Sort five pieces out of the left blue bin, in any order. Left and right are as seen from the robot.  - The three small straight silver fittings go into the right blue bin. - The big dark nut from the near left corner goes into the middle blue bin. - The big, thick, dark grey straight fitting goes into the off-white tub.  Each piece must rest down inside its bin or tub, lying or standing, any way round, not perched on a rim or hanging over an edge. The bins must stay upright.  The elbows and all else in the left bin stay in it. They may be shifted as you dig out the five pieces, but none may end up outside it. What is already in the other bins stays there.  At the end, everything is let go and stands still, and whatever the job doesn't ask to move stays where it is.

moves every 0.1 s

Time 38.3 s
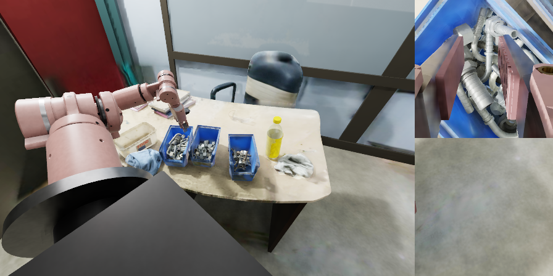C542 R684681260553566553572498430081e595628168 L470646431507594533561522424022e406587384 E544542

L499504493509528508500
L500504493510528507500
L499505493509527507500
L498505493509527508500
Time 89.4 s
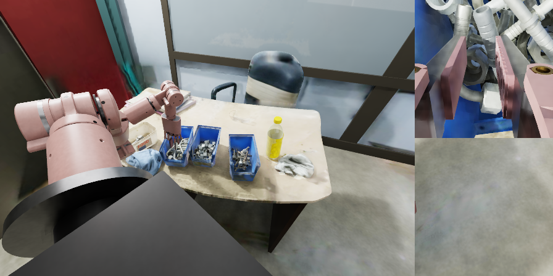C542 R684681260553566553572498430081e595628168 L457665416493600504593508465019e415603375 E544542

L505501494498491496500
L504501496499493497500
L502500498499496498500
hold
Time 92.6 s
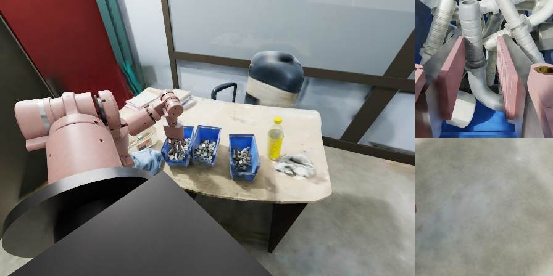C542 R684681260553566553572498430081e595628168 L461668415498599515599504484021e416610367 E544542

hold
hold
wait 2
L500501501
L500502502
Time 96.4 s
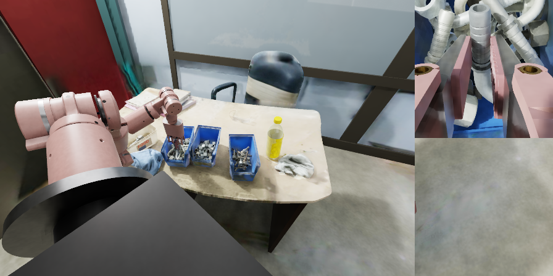C542 R684681260553566553572498430081e595628168 L462666416500599516596505474012e414608369 E544542

L502504500500503500490
L501503500
hold
hold
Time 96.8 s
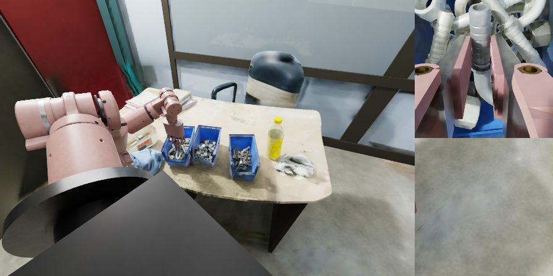C542 R684681260553566553572498430081e595628168 L463666416500599516596505471012e414608369 E544542

hold
L500499500500500500514
L498499500500500500508
L498491501500501501505
L498483501
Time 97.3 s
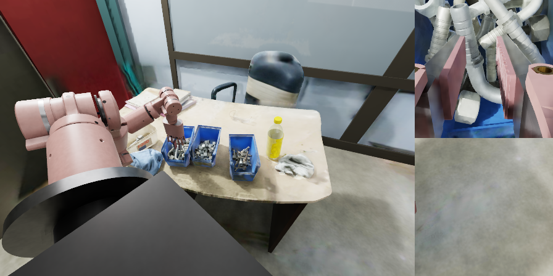C542 R684681260553566553572498430081e595628168 L462664415499599515595505470020e414607370 E544542

L496490503498507504500
L492500504496513508500
L490503505496513509500
L490504506497513508500
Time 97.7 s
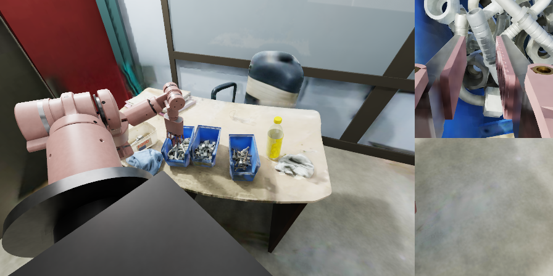C542 R684681260553566553572498430081e595628168 L459664417491599512588513454020e415603376 E544542

L492503505497511507500
L493502503498508506500
L497501502499504503500
hold
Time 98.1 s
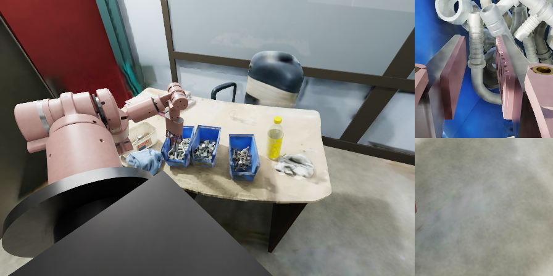C542 R684681260553566553572498430081e595628168 L457664418485598510582518445019e416600379 E544542

hold
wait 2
L503496498501496498500
L505493495501493497500
L505495497502488496500
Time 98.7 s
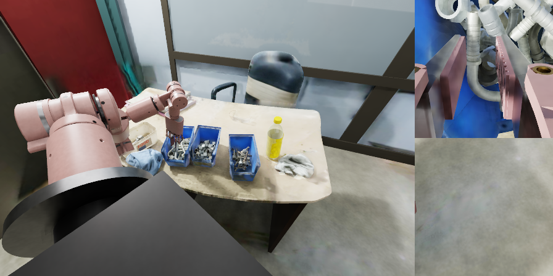C542 R684681260553566553572498430081e595628168 L458663417487599511586516452019e416601378 E544542

L504499498503484495500
L503501498503484494500
L503502497503484494500
L503502497503483494500
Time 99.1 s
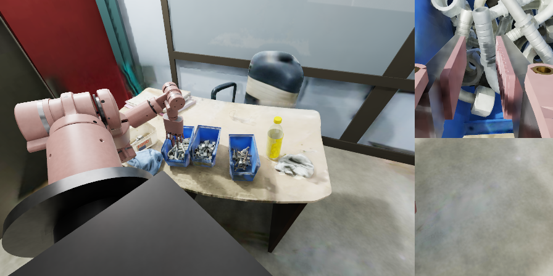C542 R684681260553566553572498430081e595628168 L460663417493599513597509476019e417606373 E544542

L503502497503483494500
L503501497502487495500
L502501498501490496500
L501501499501494498500
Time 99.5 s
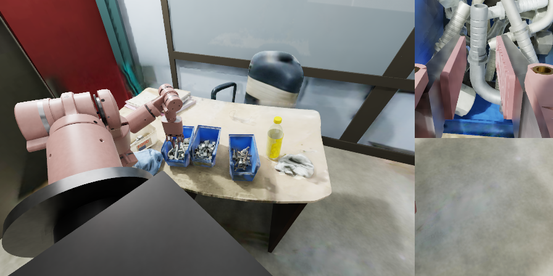C542 R684681260553566553572498430081e595628168 L461663416498599515600503495019e417609369 E544542

hold
hold
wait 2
L500503500499503501500
L500507500499506501500
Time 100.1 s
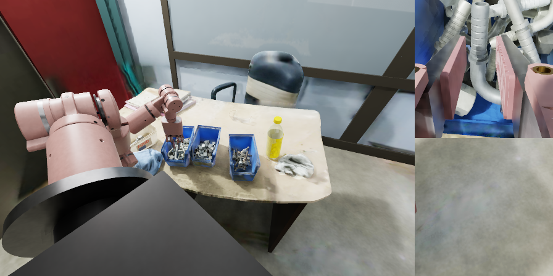C542 R684681260553566553572498430081e595628168 L460664416498599515600503493019e417610368 E544542

L499508500500504501500
L499507499
L500506500
L500506502
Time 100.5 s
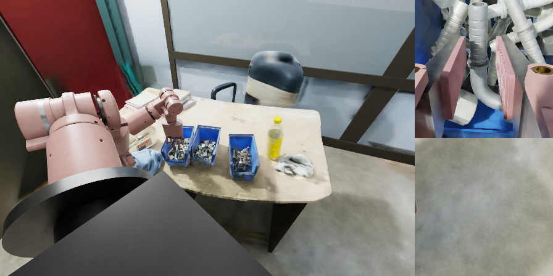C542 R684681260553566553572498430081e595628168 L460667416497599515599504491019e416610368 E544542

L500506502
L500505501
L500503501
L500502501
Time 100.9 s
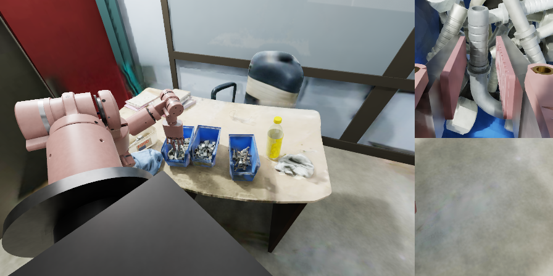C542 R684681260553566553572498430081e595628168 L460669417497599515599504491019e416610367 E544542

hold
hold
hold
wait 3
L498500500500500499481
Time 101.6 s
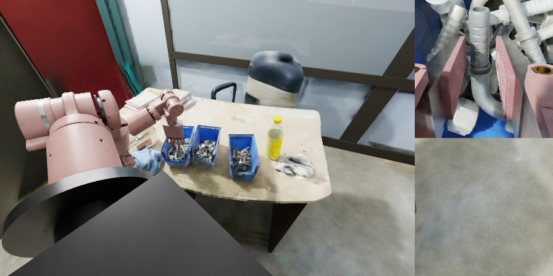C542 R684681260553566553572498430081e595628168 L460669417497599515599504491016e416610367 E544542

L497500501500500499481
L498500501500500500489
L499500500500500500489
L500500500500500500489
hold
L499497500
L499494500
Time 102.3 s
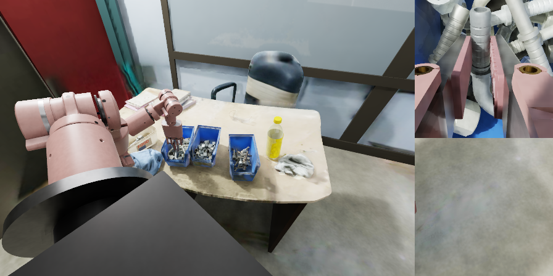C542 R684681260553566553572498430081e595628168 L460669417498599515599503490012e415610367 E544542

L500493500
L500493500
L500487501
L500481500
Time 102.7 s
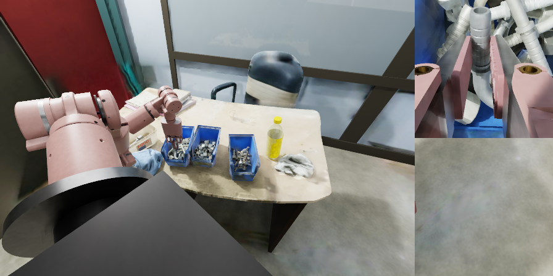C542 R684681260553566553572498430081e595628168 L459664416498599514599504490012e416609369 E544542

L502481506498500499490
L503483512496501499490
L505491520492501500490
L506498527489501500490
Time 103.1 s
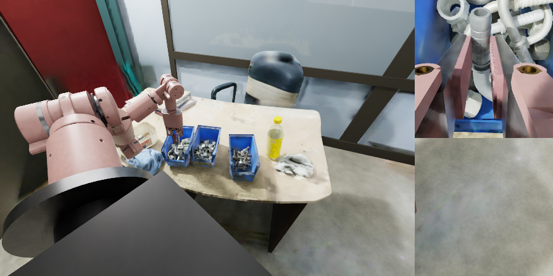C542 R684681260553566553572498430081e595628168 L461659422498600504599503488012e421602378 E544542

L507498529489501499490
L507498528490500499490
L504499523491500500490
L505498520492500500490
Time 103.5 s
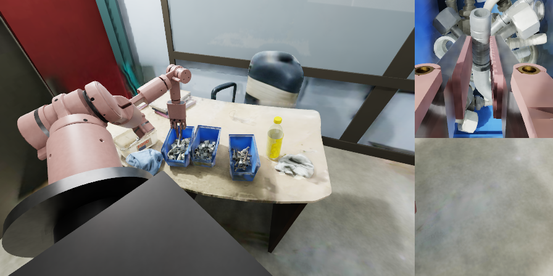C542 R684681260553566553572498430081e595628168 L463660432498599488599500487011e430590389 E544542

L503498511496500500490
L502497503
hold
hold
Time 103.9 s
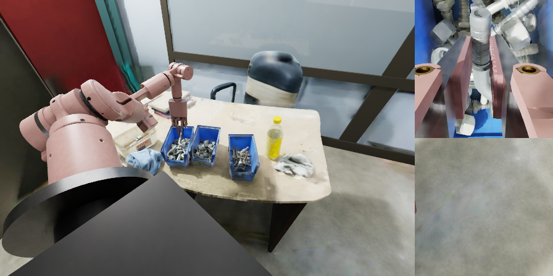C542 R684681260553566553572498430081e595628168 L464659434499599487599499486011e433586391 E544542

hold
L500504500
L500507500
L500508500
L499508500
L500507500
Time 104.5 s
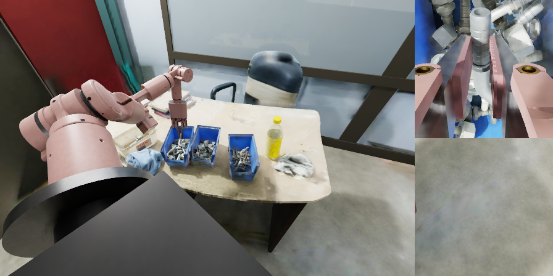C542 R684681260553566553572498430081e595628168 L464662435499599487599500487011e433587391 E544542

L500506500
L500505500
L500504500
L500504500
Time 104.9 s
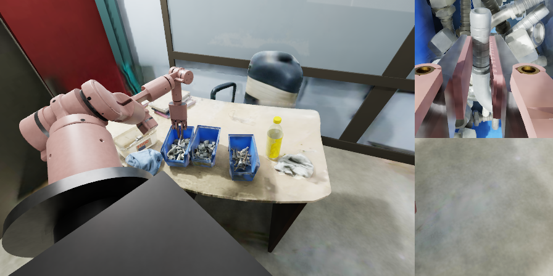C542 R684681260553566553572498430081e595628168 L464664435499599487599500487011e433588391 E544542

L500504499
L500502499
hold
hold
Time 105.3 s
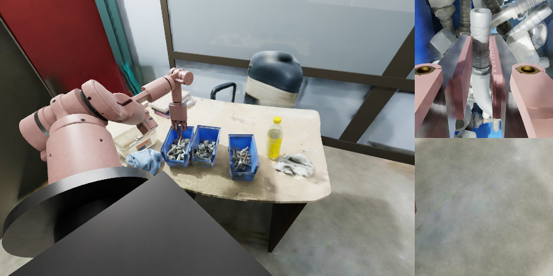C542 R684681260553566553572498430081e595628168 L463665435498599487599500487011e433588390 E544542

hold
L500500500500500500514
L500500500500500500508
L500500500500500500505
hold
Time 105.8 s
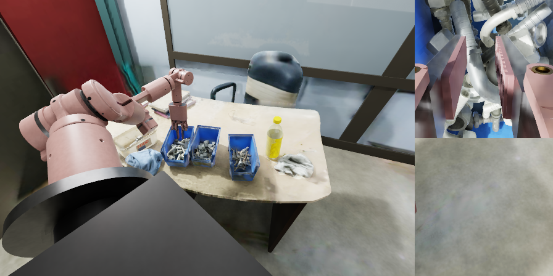C542 R684681260553566553572498430081e595628168 L463665435498599487599500487019e433588390 E544542

hold
hold
L500489502
L501477503
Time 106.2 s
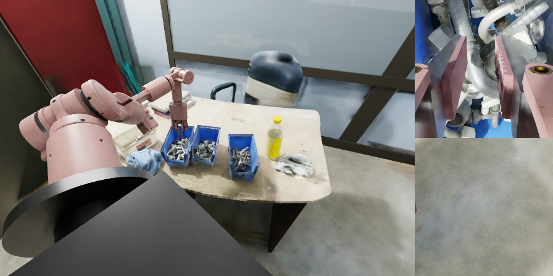C542 R684681260553566553572498430081e595628168 L464663435498599486599500486018e432588390 E544542

L498476495503506501500
L495478487505512503500
L489490473508520506500
L486500462511527507500
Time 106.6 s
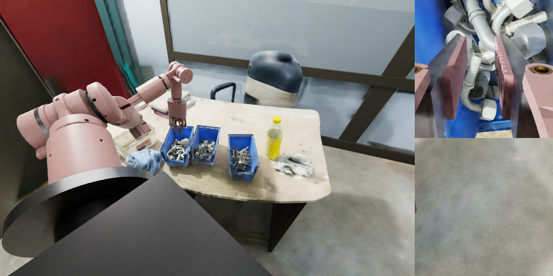C542 R684681260553566553572498430081e595628168 L461654427491600499593508463018e426592387 E544542

L485510467509523506500
L487515473507519505500
L490518486504509504500
L495519496
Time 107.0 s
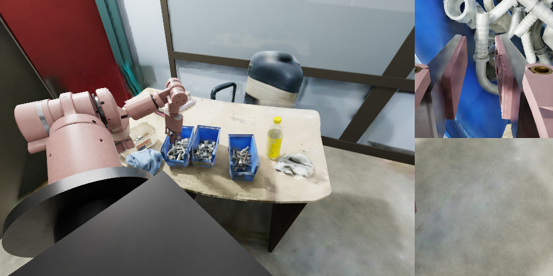C542 R684681260553566553572498430081e595628168 L457661418485598511582518446018e416599380 E544542

L497511499
L499502500
hold
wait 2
L499504500499503499500
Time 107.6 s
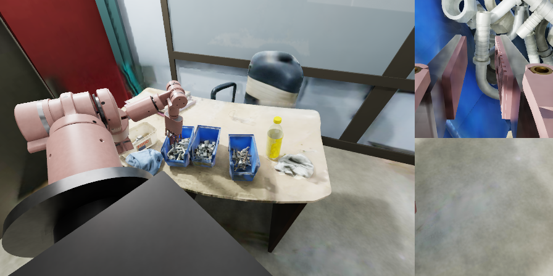C542 R684681260553566553572498430081e595628168 L456663418486598510581518445018e416600379 E544542

L499507500499505499500
L498508500
L498508500
L498508500
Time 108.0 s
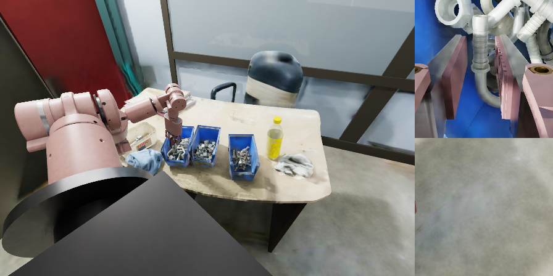C542 R684681260553566553572498430081e595628168 L456666419487599510580517442018e414600378 E544542

L499508500
L499506501
L499505501
L499504500
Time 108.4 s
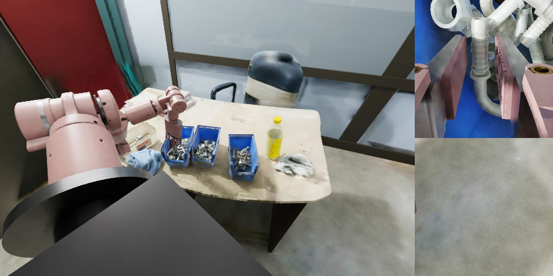C542 R684681260553566553572498430081e595628168 L455668419487599510580517442018e414601377 E544542

L499503500
L499503500
L499503500
hold
